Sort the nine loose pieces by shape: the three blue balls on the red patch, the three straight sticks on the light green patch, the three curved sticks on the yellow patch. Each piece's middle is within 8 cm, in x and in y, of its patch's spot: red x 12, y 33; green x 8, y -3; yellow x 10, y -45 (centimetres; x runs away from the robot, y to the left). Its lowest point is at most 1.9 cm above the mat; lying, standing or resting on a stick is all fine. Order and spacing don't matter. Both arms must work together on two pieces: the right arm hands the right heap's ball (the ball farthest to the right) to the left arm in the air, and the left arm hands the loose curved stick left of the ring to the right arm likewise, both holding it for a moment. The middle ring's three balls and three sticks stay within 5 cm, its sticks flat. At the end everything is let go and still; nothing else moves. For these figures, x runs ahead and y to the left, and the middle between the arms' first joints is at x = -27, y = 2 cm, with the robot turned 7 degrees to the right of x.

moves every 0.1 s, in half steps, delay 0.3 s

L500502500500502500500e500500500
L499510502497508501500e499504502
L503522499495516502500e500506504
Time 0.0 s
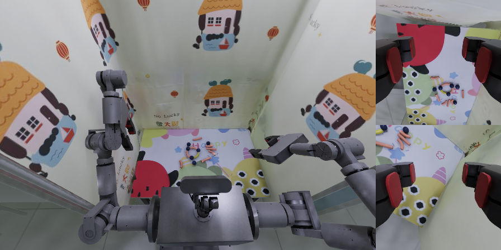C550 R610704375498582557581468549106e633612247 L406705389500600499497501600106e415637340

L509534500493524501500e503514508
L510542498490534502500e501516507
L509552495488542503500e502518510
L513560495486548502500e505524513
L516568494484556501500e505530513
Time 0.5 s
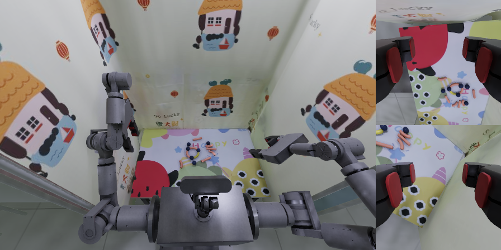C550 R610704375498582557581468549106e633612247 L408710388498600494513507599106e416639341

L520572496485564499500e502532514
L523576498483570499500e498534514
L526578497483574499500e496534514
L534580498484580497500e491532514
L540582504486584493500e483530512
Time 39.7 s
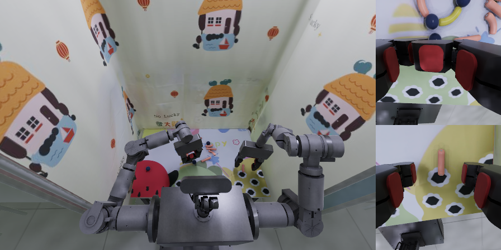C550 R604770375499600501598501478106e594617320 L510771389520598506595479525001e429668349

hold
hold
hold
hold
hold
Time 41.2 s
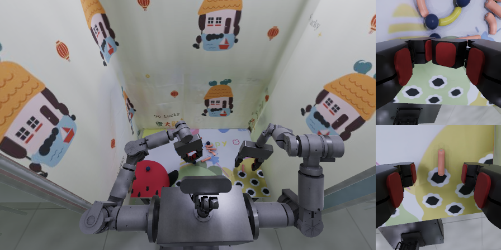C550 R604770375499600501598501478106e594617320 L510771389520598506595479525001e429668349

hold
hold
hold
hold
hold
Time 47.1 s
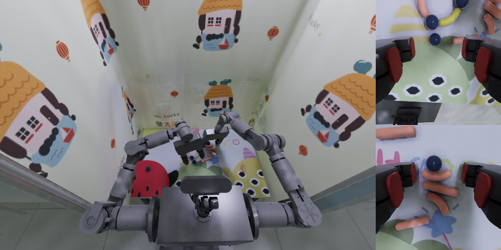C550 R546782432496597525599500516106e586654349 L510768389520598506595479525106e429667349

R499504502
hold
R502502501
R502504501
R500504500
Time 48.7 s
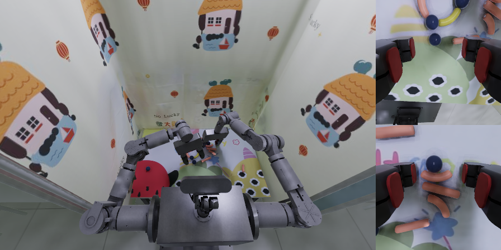C550 R545784432496597524599501515106e586656350 L510768389520598506595479525106e429667349

R500498500500500500460
R500498500500500500460
R500500500500502500460
R500500500500500500460
R500500500500500500460
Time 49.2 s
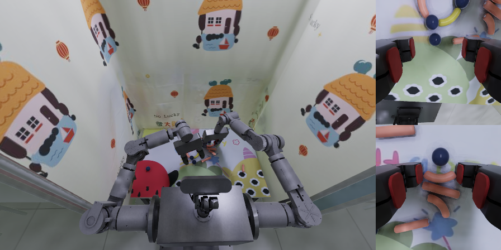C550 R545784432496597525599500516067e586655350 L510768389520598506595479525106e429667349

R500500500500500500460
R500502500500500500460
R499504502
R499504502
R500504500
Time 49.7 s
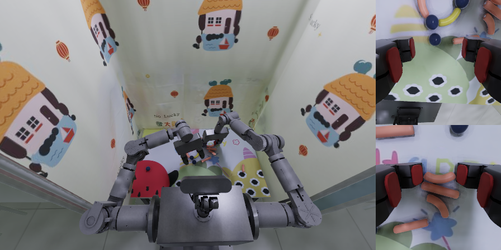C550 R546784432496597525599500516053e586655350 L510768389520598506595479525106e429667349

R500494500
R500484500
R500466500
R500452500
R499444502
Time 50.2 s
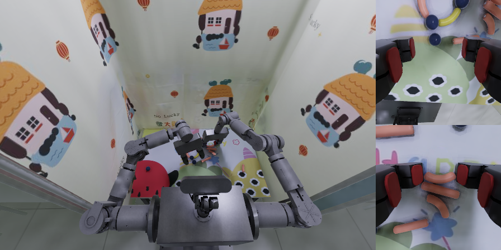C550 R546785432496597524599500516052e586655349 L510768389520598506595479525106e429667349

R499444502
R500468500
R500492500
hold
hold
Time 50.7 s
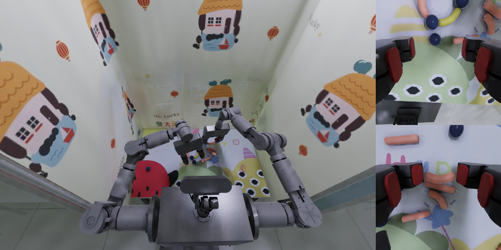C550 R546772433496597525599500516052e586651348 L510768389520598506595479525106e429667349

hold
hold
R505502494e501496498
R522508482496504498490e503488495
R548518463492510494490e504480491
R578526448491516491490e509470486
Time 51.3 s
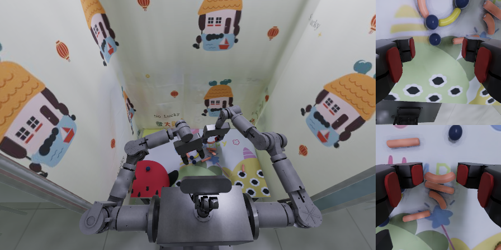C550 R546772433496597525599500516052e586649347 L510768389520598506595479525106e429667349

R607528433489524490490e512456479
R633524426488532492490e515452474
R651516424490542493490e516450472
R661508422492550494490e516452470
R655500425494554495490e518456471
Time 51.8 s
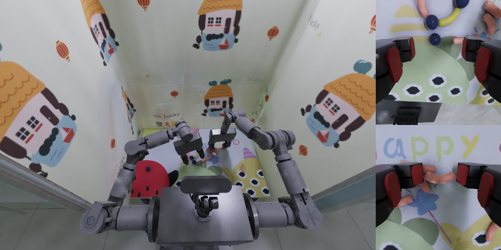C550 R564778419505599516600495503052e587642344 L510768389520598506595479525106e429667349

R642492430496554498490e517462473
R618490439500548500490e515466474
R586488454502538501490e512474479
R548492474502524501490e508486488
R518496491500510500490e504494495
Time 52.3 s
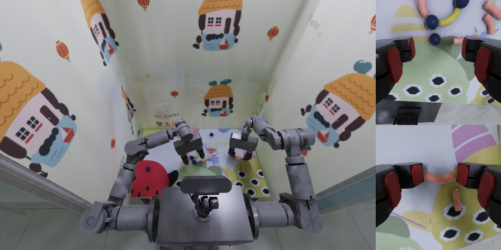C550 R604780399514599505591489460052e592631337 L510768389520598506595479525106e429667349

hold
hold
hold
hold
R500510500
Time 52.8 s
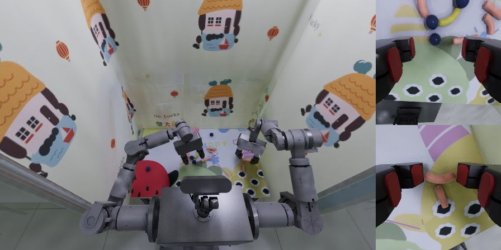C550 R613779394514599504584490447052e593628334 L510768389520598506595479525106e429667349

R500518500
R500518500
R500514500
R500506500500500500540
R500502500500500500540
R500500500500500500540
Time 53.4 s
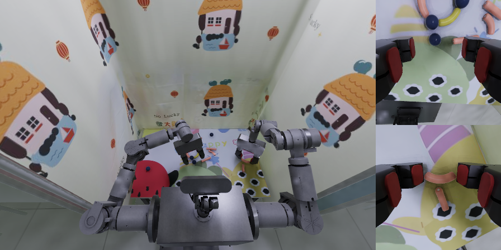C550 R613781395515599504584490447052e593629335 L510768389520598506595479525106e429667349

R500498500500500500518
R500492500500500500531
R500486500500500500506
R500468500e510482487
R499452502500500500508e511476481
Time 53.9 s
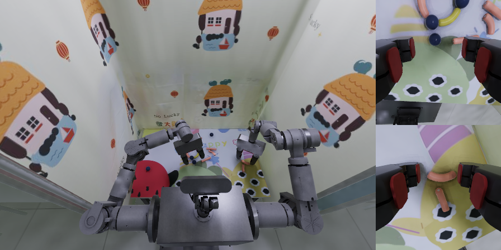C550 R613781395515599504584490447100e593629335 L510768389520598506595479525106e429667349

R501446503
R502448501
R500470500
R500490500
hold
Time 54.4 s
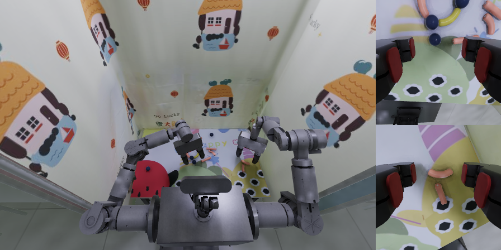C550 R613772394514599503584490447106e595626332 L510768389520598506595479525106e429667349

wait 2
R491504518503494499500e498502504
R465514561508474497500e495514515
R422524613516452494500e491530529
R370528657524438496500e487544541
R322520679530434501500e486552544
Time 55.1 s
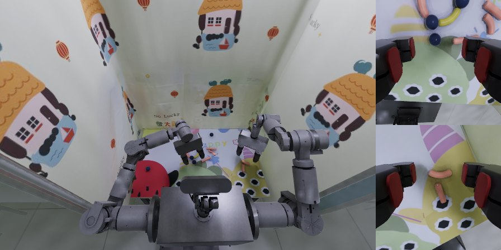C550 R612770397515599506586490450106e595626332 L510768389520598506595479525106e429667349

R297504676535438506500e487556542
R299488653535448510500e489552537
R334478616531462510500e492542527
R398482571519478507500e496528518
R463494527507492503500e498512508
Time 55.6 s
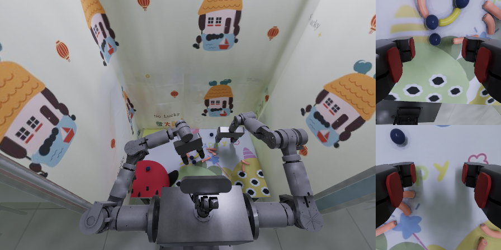C550 R571773439503593537600497498106e592636341 L510768389520598506595479525106e429667349

R494500504
hold
hold
hold
R499510506500500500467
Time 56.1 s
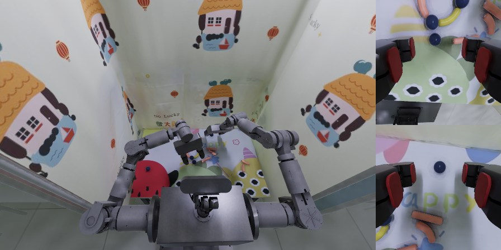C550 R552770451493588547599501513106e591642345 L510768389520598506595479525106e429667349

R500520513500500500467
R500526513498500499513
R500518509
R500518509500500500507
R499524511
R500526513
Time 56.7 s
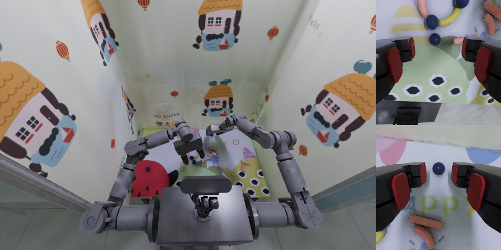C550 R553773454494588547599501512070e590646347 L510768389520598506595479525106e429667349

R500516509500500500505
R498518508
R498522513500500500508
R499528511
R498522510
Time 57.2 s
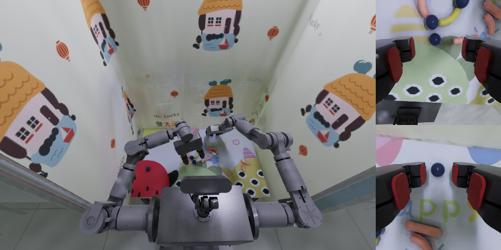C550 R553778456494588547599501512071e590651349 L510768389520598506595479525106e429667349

R498518508
R500510504500500500460
R500504500500500500460
R500500500500500500471
R500500500500500500490
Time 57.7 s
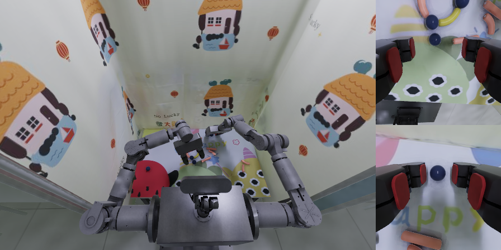C550 R553783459493588547599501512052e589656351 L510768389520598506595479525106e429667349

hold
hold
hold
hold
hold
